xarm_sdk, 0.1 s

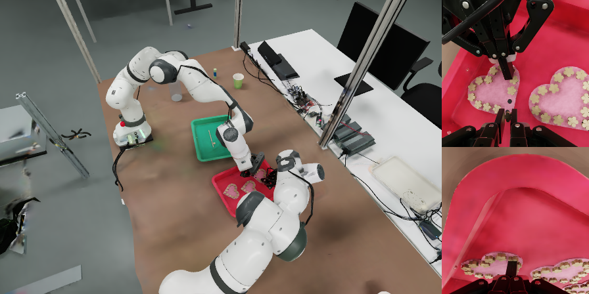R 525 -79 23, -38 52 -76, -80 -60 0, 0. L 484 -27 42, 33 -13 -93, -81 -54 -21, 11. Camera 48 -609 1196, 24 56 -79, 92 -40 0
right.set_servo_cartesian([525.4, -78.5, 23.0, -179.7, 40.2, -53.0])
right.set_gripper_position(0)
left.set_servo_cartesian([484.4, -27.0, 42.1, -167.2, -16.9, -59.9])
left.set_gripper_position(108)

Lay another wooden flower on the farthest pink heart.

right.set_servo_cartesian([523.3, -80.7, 18.1, -180.1, 40.0, -53.3])
right.set_gripper_position(4)
left.set_servo_cartesian([497.5, -37.0, 22.7, -167.2, -17.6, -61.4])
left.set_gripper_position(4)
